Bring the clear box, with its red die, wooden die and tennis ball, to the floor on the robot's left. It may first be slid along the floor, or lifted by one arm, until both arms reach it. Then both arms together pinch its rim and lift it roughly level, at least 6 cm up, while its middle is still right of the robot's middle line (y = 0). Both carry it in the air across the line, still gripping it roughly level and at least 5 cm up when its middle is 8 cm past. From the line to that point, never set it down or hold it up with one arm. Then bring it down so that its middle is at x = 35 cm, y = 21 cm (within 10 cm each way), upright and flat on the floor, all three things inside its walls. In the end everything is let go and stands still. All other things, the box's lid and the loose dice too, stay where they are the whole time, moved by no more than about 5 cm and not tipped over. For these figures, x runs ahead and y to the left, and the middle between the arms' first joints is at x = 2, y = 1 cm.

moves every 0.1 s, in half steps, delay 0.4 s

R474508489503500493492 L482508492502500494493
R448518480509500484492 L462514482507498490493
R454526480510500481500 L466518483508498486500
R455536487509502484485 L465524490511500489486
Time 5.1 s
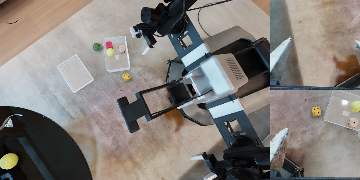C579 R512692348448581473455501589100 L575686200444579474457499590101

R449542491508502486485 L457526488510498491486
R460544496509502484492 L462528497512500492492
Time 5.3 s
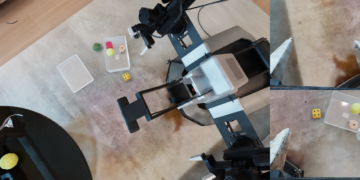C579 R508692346450582473455501589095 L573686198445580474456499590096

R451548523515510489485 L467530497510498491485
R455552505505502487486 L461532499509498493485
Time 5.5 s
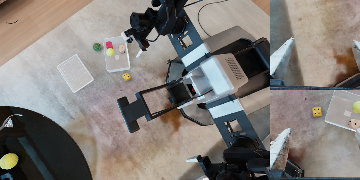C579 R504695344454585475454502589089 L570689197450583476456500590091

R458550517509506489492 L465530500509498493492
R465550520505506489487 L464532508511500494487
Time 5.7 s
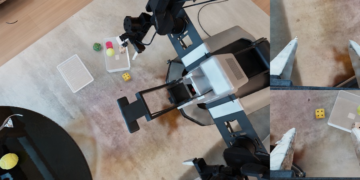C579 R499699342459588476454503589078 L566691196452585479456497590081

R462554523504506491488 L463534506508498492488
R467550527506506492494 L466532509507500494493
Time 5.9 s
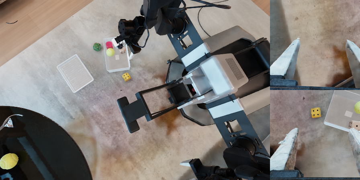C579 R495703343462590479455502589068 L563694195454587480455497589070

R470550529503506493491 L466532514509502495490
R465552535503506493491 L463536515507500494491
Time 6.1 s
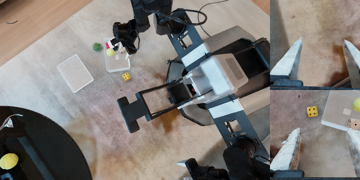C579 R491708344465592481457503590061 L560697196457589483455495589063

R472550536503506493495 L467532512506500496495
R475550539502506494494 L468532519506502496493
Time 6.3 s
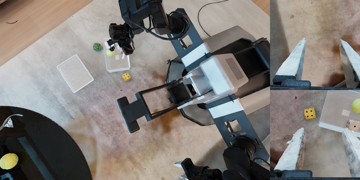C579 R488713346468593482459503591053 L557700196459590485454494589054

R474552545502506494495 L464534517504500495494
R479546543503506493500 L465532520506500496500
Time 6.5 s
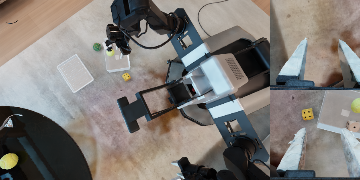C579 R484717348469593483460504592047 L554703197461591487454493589048

R480546546502506494500 L469532522506500496500
R478548552500506496500 L466534524503500497500
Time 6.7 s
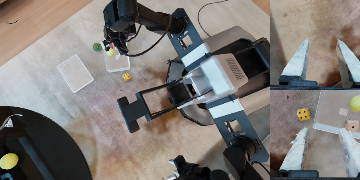C579 R482722351471594484462504592043 L551706198462592488455493589044

R483544549502508496500 L469530522503502497500
R487544551502508496500 L469530526503502497500
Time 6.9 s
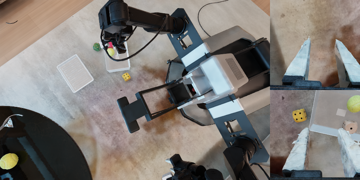C579 R480727355473595485464505593039 L548710200464593490455492589040

R485546555500506496500 L467532527503500497500
R486542553502506496500 L471530527
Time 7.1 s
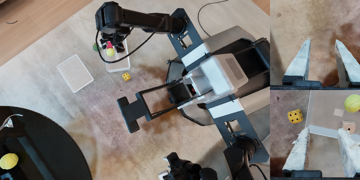C579 R477731358474595485465505593039 L545712202465593491455492589040

R490540554502506496500 L471530527503502497500
R491542557499506497500 L468530530
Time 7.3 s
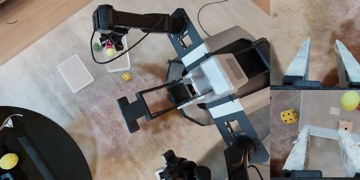C579 R476735363475596485467506594039 L543715204467594492455492589040

R494538556501506498500 L470528529503500497500
R497538558501506498500 L473528532
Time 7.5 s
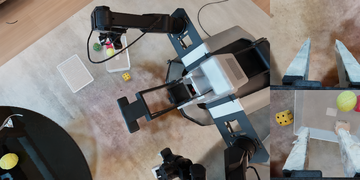C579 R474739368476596485469507595039 L540718206468594493456491589040

R494540560500506500500 L469530532503502499500
R495536557501506498500 L473526532
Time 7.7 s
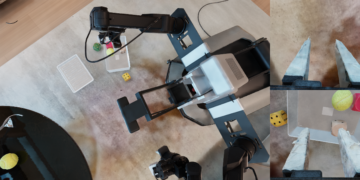C579 R473743372477596485471507595039 L538721208468595494456491590040

R501534559499506497500 L473526532501502498500
R499536565498506499500 L469528537502500496500
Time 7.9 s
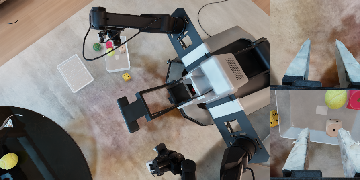C579 R473747377477596486473508596039 L535724211469595495456491590040

R502532562501508498500 L474526535
R506532561501506498500 L474526535503502499500
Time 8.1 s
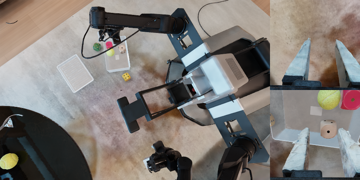C579 R472751382477596486475508596039 L533726214470595496458491590040

R505530559498506499500 L474524535
R505528561500506500500 L477524534
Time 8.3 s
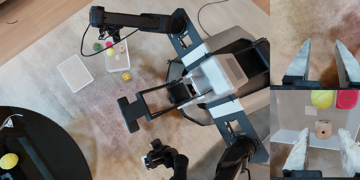C579 R472754387477596485476509597039 L530729217471596496458491590040

R506518537 L486514522
R503512529 L488510519501500498500
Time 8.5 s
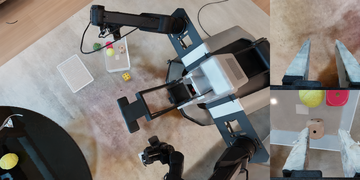C579 R472757393478596485478510597039 L528731220472596496458491590040

R503512529500502500500 L486510518
R504512532 L483510519
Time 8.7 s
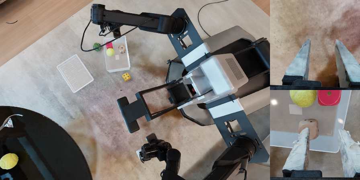C579 R472760398477596485479510597039 L526733223472596497459491591040

R508512527499504497500 L490510518
R506508522 L492508514
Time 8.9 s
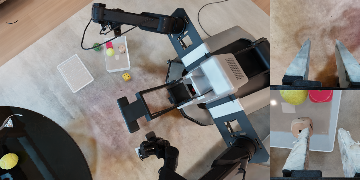C579 R473762401477596486481510598039 L525735225473596497459491591040

R502506520500502500500 L491506511502500501500
R502506520 L491506511
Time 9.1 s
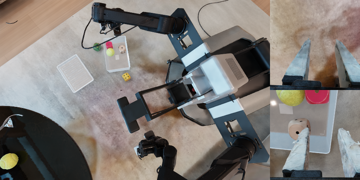C579 R472763403477596485481510598039 L524736226473596497459491591040

R505508519 L491506511
R505506519500504500500 L493508512
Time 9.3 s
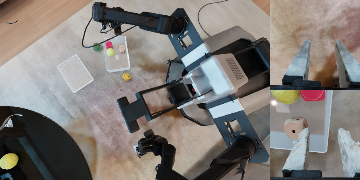C579 R473764405477596485482511598039 L523736227473596497459491591040

R504504515 L493506510
R502502510 L495502507
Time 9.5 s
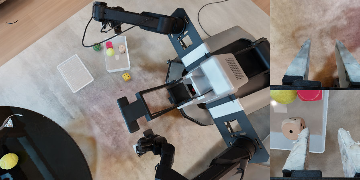C579 R473764407477596485482511598039 L523737228473596497460491591040

R500500504 L497500503
R500500504
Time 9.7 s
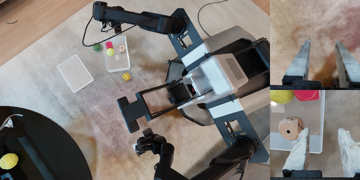C579 R473765408477596485482511598039 L522737229473596498460491591040

R500500504
R502500505
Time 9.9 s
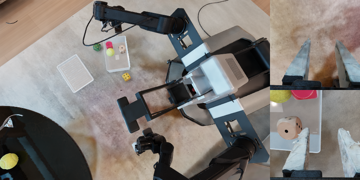C579 R473766409477596485483511598039 L522738229473596498460491591040

R503498503
hold
hold
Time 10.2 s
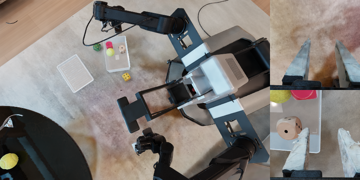C579 R473766409477596485483511598039 L522738229473596498460491591040

hold
R501526492
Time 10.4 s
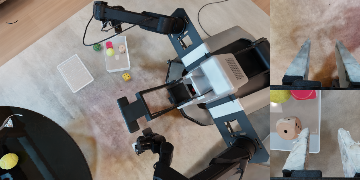C579 R473766409477596485483511598039 L521738229473596498460491591040

R504548484
R509548484
R502544486500500500491
R490536493502500501491
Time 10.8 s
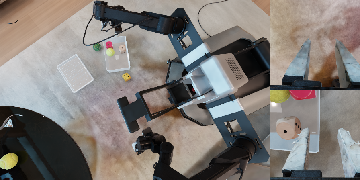C579 R473766410477596486484511598039 L521738230473596498459490591040

R490532493500498500495
R493526497
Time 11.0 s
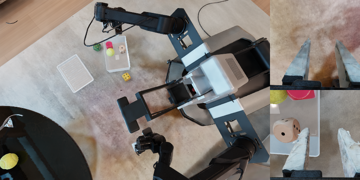C579 R474770409477596485485511598039 L521738230473596498459490591040

R495524496
R497520497
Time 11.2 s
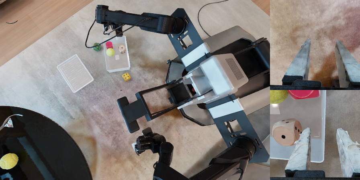C579 R474774407477596485485511598033 L521738230473596498459490591040

R499514497
R499512497502500501480
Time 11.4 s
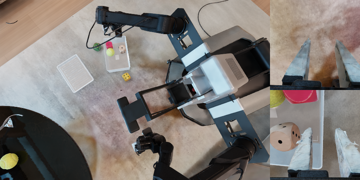C579 R473776407476596485484511598031 L521738230473596498459490591040

R496514498502500501480
R495518496500500500489
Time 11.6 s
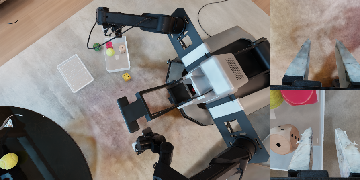C579 R472778407477596485484511598031 L521738230473596498459490591040

R497512497
R499508497500500500490
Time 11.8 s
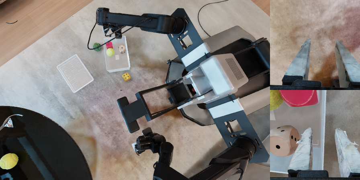C579 R472779407477596485485511598026 L521738230473596498459490591040

R500506500503500499490
R498504499
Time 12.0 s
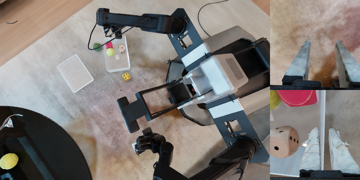C579 R472781407477596485485511598011 L521738230473596498459490591040

hold
R498504499
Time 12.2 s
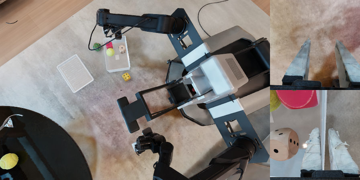C579 R472782406477596485485512598006 L521738230473596498459490591040

hold
hold
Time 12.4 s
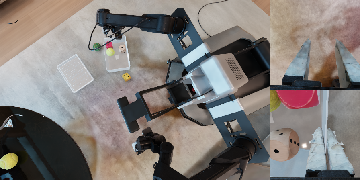C579 R472782407477596485485511598002 L521738230473596498459490591040

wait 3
R499478497
R498454495
R499432487
R493416480498498504499
R493414471498496504499
R497422466498496504499
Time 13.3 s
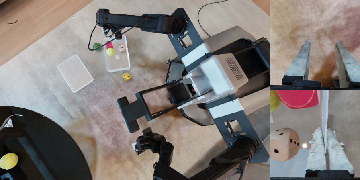C579 R473781406478597486485510598002 L521738230473596498459490591040

R498452475
R497478488
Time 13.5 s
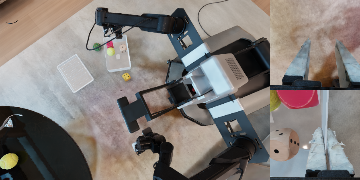C579 R474775405479597487486510598002 L521738230473596498459490591040

R497490497
R495492496
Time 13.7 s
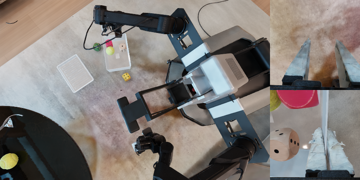C579 R474767403478597487485510598002 L521738230473596498459490591040

R494492498
R494492498
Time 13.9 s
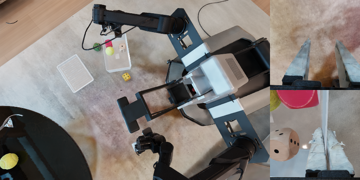C579 R474764401478597486484510598002 L521738230473596498459490591040

R494492498
R496496498
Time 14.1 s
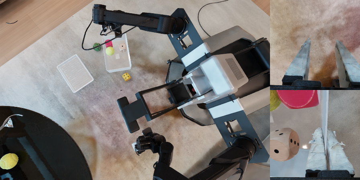C579 R474764401478597486484510598002 L521738230473596498459490591040

hold
hold
hold
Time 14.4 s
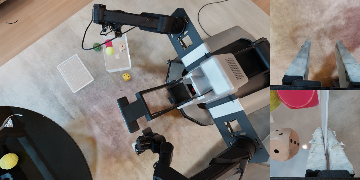C579 R474763400478596486484510598002 L521738230473596498459490591040

R506500470500496500499
R511500439
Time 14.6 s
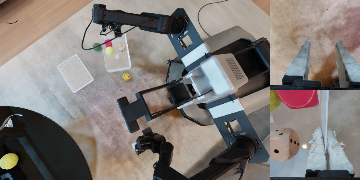C579 R473763400477596486484510598002 L521738230473596498459490591040

R511500437498496499499
R513502429496492498499
R514502432
R511500439500496500499
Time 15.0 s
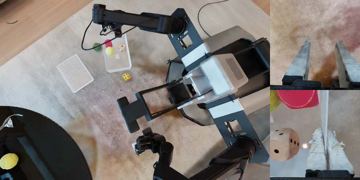C579 R474762398477596487483509598002 L521738230473596498459490591040

R514502432498494499499
R515502428501494498499
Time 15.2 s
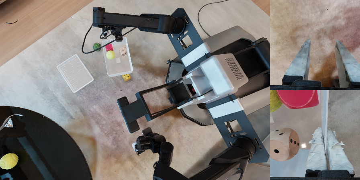C579 R475763391477596485481511597002 L521738230473596498459490591040

R513500438
R511500433498494499499
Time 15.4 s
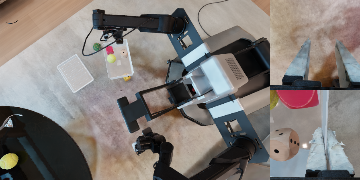C579 R476763386477596485480510597002 L521738230473596498459490591040

R514502427498494499499
R511500437
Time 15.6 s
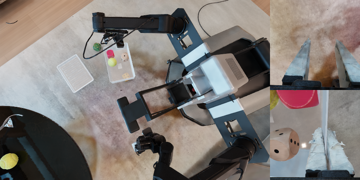C579 R477763380478596485478510597002 L521738230473596498459490591040

R514500432497494501499
R514500427500494500499
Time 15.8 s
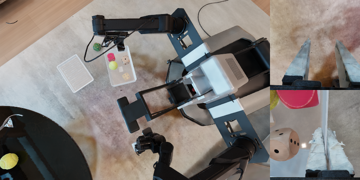C579 R478763373479596485476510597002 L521738230473596498459490591040

R512500436
R513500429497494501499
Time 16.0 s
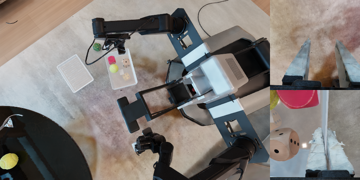C579 R480763367479596484475510596002 L521738230473596498459490591040

R515500428500494500499
R514500436498494499499
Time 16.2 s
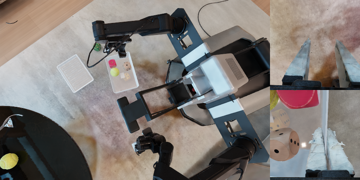C579 R481763362479596484474510596002 L521738230473596498459490591040

R514498427496494498499
R514500427500494500499
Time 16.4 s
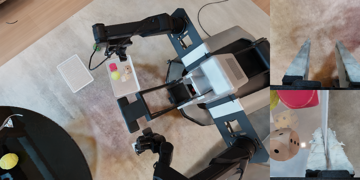C579 R482763355479596484472510595002 L521738230473596498459490591040

R511500433497494501499
R511500429496494500499 L497514516
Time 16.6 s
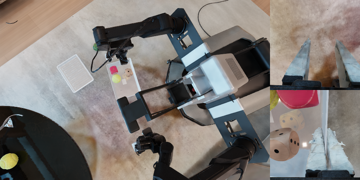C579 R483763349479596484470510595002 L521738230473596498459490591040

R510500426499494502499 L496526535
R508498430497494501499 L497528538
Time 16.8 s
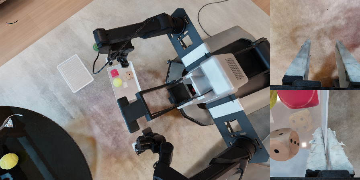C579 R485763344480597484469509595002 L521738230473596498459490591040

R509498423496494500499 L498522536
R508498425499496502499 L494518534
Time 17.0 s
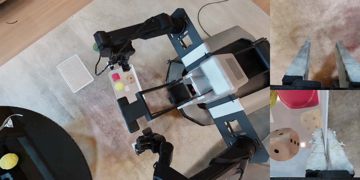C579 R487763338481597483467510594002 L521738230473596498459491591040

R507498427497494503499 L493514532
R508506425495494502499 L497518533
